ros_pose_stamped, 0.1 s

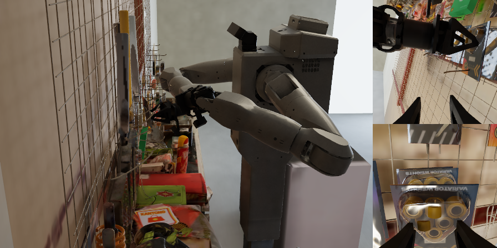R 503 114 498, 96 23 -14, -23 97 -1, 42. L 393 225 592, 31 -90 -32, 88 40 -26, 32. Camera 531 1802 1078, -9 -93 -34, -100 10 0
right_pose: {position: {x: 0.5025, y: 0.1142, z: 0.4984}, orientation: {x: -0.091, y: 0.749, z: 0.074, w: 0.652}}
right_gripper: {position: 0.0418}
left_pose: {position: {x: 0.3935, y: 0.2252, z: 0.5923}, orientation: {x: 0.373, y: 0.720, z: -0.403, w: 0.424}}
left_gripper: {position: 0.0316}

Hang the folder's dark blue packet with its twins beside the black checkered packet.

right_pose: {position: {x: 0.5035, y: 0.1169, z: 0.4903}, orientation: {x: -0.086, y: 0.749, z: 0.073, w: 0.653}}
right_gripper: {position: 0.0000}
left_pose: {position: {x: 0.3874, y: 0.2274, z: 0.5892}, orientation: {x: 0.370, y: 0.724, z: -0.403, w: 0.420}}
left_gripper: {position: 0.0325}
